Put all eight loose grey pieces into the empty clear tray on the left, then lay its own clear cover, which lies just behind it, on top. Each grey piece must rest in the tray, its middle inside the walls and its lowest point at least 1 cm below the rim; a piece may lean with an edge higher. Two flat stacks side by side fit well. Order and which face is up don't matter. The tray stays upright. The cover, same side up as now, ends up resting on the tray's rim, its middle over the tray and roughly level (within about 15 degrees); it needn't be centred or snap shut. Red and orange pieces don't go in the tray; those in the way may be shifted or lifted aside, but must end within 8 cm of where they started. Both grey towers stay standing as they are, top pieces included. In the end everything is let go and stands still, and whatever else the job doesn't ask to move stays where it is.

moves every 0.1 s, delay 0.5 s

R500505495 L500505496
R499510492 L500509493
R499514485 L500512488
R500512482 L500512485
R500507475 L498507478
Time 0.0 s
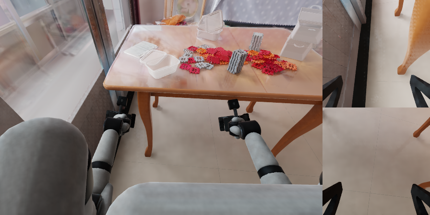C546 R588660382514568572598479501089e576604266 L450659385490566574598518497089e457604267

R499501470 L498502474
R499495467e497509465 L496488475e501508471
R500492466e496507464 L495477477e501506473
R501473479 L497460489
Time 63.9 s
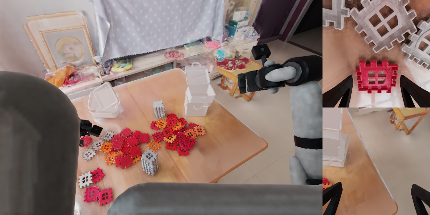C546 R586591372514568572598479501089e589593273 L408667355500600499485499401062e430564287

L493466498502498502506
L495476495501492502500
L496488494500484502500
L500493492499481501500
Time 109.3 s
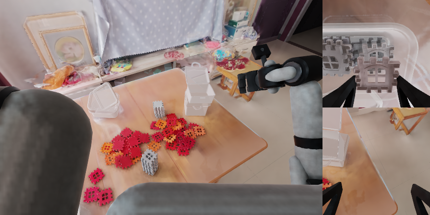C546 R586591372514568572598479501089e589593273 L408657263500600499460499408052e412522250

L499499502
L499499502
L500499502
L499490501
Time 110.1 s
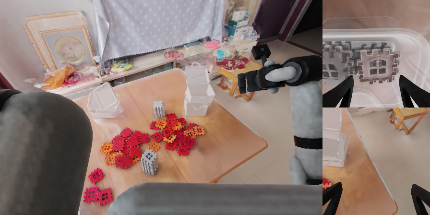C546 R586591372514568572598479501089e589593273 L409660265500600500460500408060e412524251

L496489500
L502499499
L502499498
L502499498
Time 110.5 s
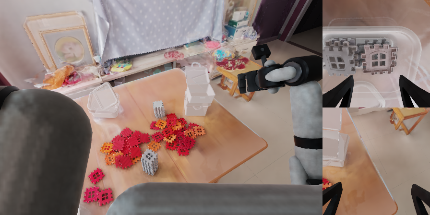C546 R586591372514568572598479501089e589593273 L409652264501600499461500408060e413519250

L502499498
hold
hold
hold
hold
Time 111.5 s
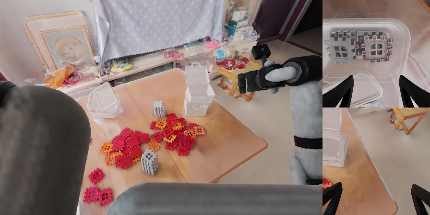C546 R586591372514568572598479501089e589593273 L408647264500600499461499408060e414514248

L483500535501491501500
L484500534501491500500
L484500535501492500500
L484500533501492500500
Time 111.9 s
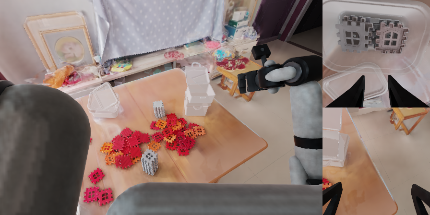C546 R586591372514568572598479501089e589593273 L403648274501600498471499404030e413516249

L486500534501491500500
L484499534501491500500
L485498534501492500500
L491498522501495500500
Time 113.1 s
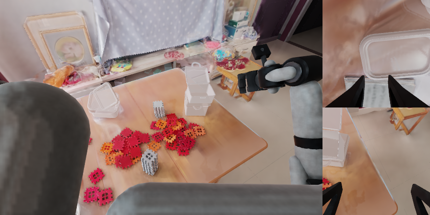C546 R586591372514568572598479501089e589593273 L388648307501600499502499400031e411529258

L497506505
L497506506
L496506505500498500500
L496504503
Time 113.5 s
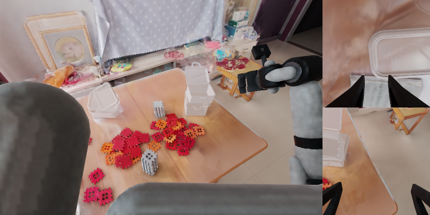C546 R586591372514568572598479501089e589593273 L386651310500600500504500400031e411532260

L498502502
L499500502
L498499501
L498499501
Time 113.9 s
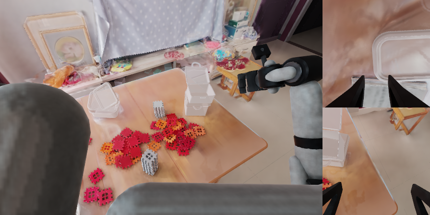C546 R586591372514568572598479501089e589593273 L386653312500600499506499400031e411535261

L498499501
L498499501
hold
hold
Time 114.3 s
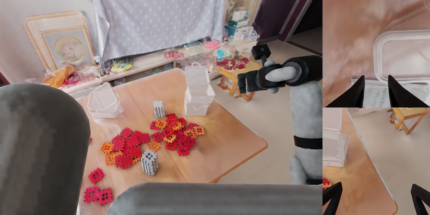C546 R586591372514568572598479501089e589593273 L386654312501600499506499400031e411536261

hold
L498511498500498500500
L496521497500497500500
L500527495
L502525497
L502519500
L502514501
L502511501
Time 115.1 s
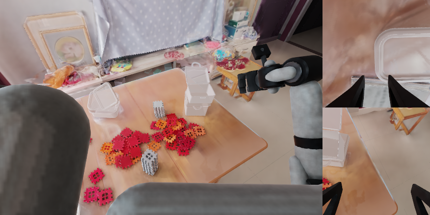C546 R586591372514568572598479501089e589593273 L383657312500600499509499400031e411539262

L502509501
L501504501501500500469
L501501501501500500469
L500499502501500500483
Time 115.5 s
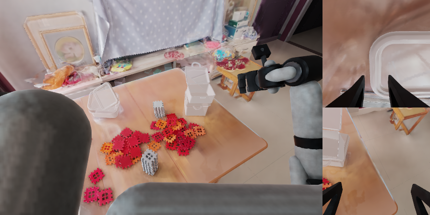C546 R586591372514568572598479501089e589593273 L383666311500600498510498400031e412546264

L501499501501500500492
L501499501501500500492
L500499501501500500492
L499493501497500500492
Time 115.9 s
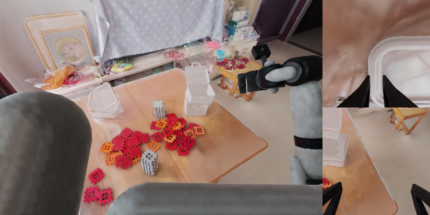C546 R586591372514568572598479501089e589593273 L384668311500600499510499400008e412549264

L499487502493500499492
L497479504488500498492
L495474508485500498493
L496472509487500499495
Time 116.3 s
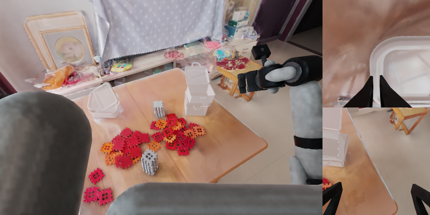C546 R586591372514568572598479501089e589593273 L384668311500600499510499400008e412549264

L499472507490501499500
L500462504494501499500
L500452504
L496464502
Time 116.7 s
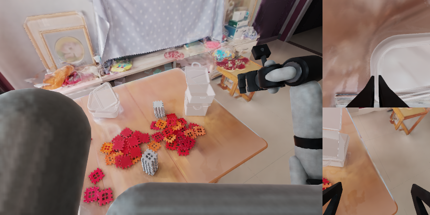C546 R586591372514568572598479501089e589593273 L382662310502598483510482402004e412547266

L491484499
L497498496
L502501496
L501500497
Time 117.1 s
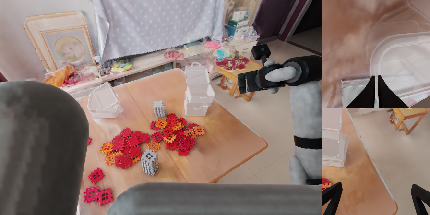C546 R586591372514568572598479501089e589593273 L385649313505596474507473404004e412542267

L501500497
hold
hold
hold
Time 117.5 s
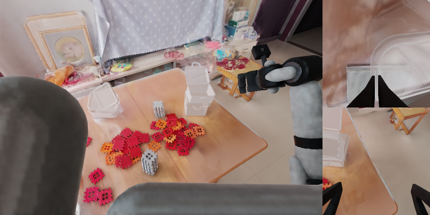C546 R586591372514568572598479501089e589593273 L382644313503597475508475404004e412537265

hold
hold
L511495493500504500496
L523491486500509500496
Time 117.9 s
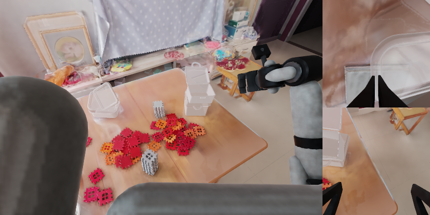C546 R586591372514568572598479501089e589593273 L382645313503596474508474404004e412535264

L528489484501511500496
L520486488502510501496
L520489486502511501496
L523494484502511501496
L526496484501511501496
L524495486502510501496
L525495487502510501496
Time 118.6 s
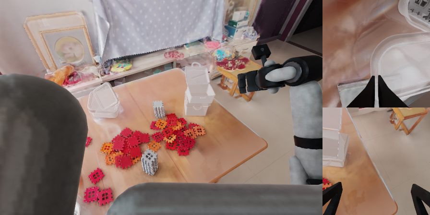C546 R586591372514568572598479501089e589593273 L394643305501596472495472404004e411530260

L523495486501510501496
L514496493502507501496
L510496496502505501496
L510496495502505501496
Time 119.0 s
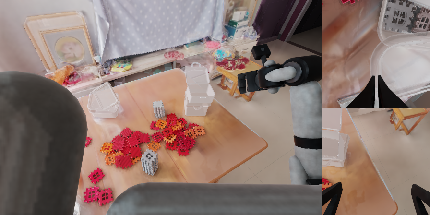C546 R586591372514568572598479501089e589593273 L406643297497596472480472406004e412523256

L513497493501506500496
L511497496501505500496
L504496500502503501496
L501499500
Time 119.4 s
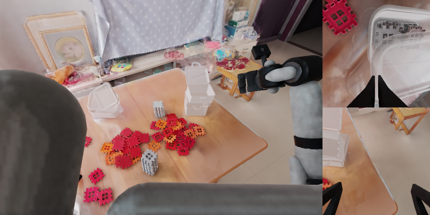C546 R586591372514568572598479501089e589593273 L414643292493596473470472409004e412520254

L501502500501502500496
L504503499
L504503499501502500496
L507504498501503500496
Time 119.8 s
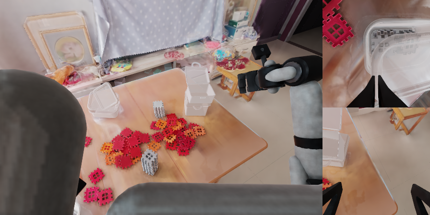C546 R586591372514568572598479501089e589593273 L419642288492596473464472411004e412519253

L507505498
L506503500
L502501501
L501499502
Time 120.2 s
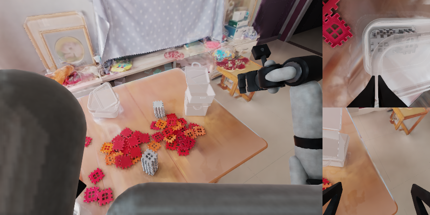C546 R586591372514568572598479501089e589593273 L418643288491596474464472411004e412519253

L501499502
L501499502
L501499502
hold
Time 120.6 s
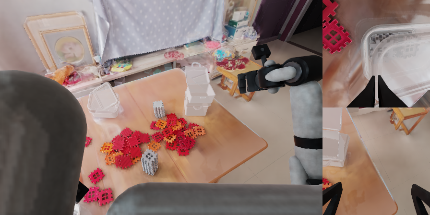C546 R586591372514568572598479501089e589593273 L420645287490596474462472412004e412520253

hold
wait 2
L502507501
L504515503500501500496
L506518502
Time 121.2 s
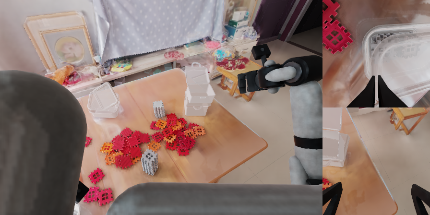C546 R586591372514568572598479501089e589593273 L420645287490596475462473412004e412521253

L501516502
L498512502
L498510502
L498505502501500500522
L498501502500500500522
L497499502500500501516
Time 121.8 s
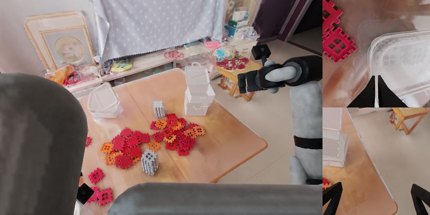C546 R586591372514568572598479501089e589593273 L423651287491596475460473412004e412525255

L497499502
hold
hold
hold
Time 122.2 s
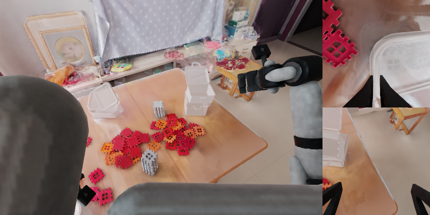C546 R586591372514568572598479501089e589593273 L423653287491596475460474412022e412528256

L499492503500500500540
L500485504500500500540
L501473506503500499530
L502463506505499498511
L500457503508499497500
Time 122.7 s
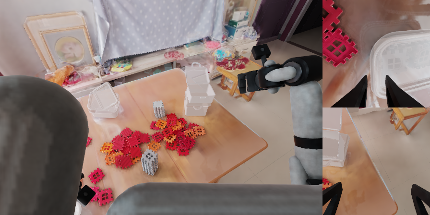C546 R586591372514568572598479501089e589593273 L423653288491596475460474412024e412527256

L498455501511499496500
L497472499507498498500
L497489499
L503499499
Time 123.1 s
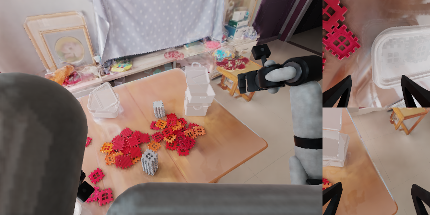C546 R586591372514568572598479501089e589593273 L423645290491597478460477411068e413521253

L502500499
L502500499
L503499499
L502499499
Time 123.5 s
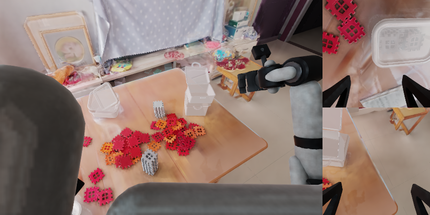C546 R586591372514568572598479501089e589593273 L422633290494599488461486409068e415510246

hold
hold
hold
hold
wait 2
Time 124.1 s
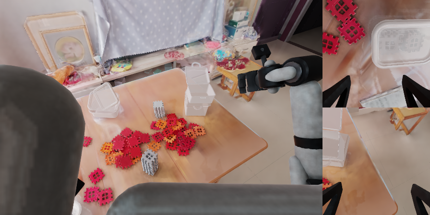C546 R586591372514568572598479501089e589593273 L422634290495599487461486409068e415510246

hold
hold
hold
hold
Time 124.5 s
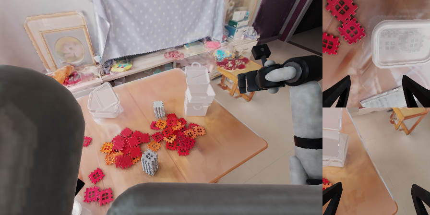C546 R586591372514568572598479501089e589593273 L422634290495599488461486409068e415510246

hold
hold
hold
hold
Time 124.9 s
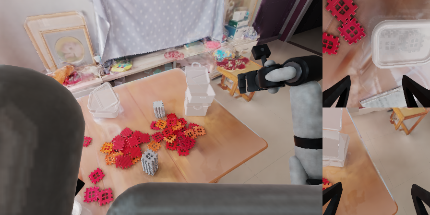C546 R586591372514568572598479501089e589593273 L422634290495599488461486409068e415510246

done
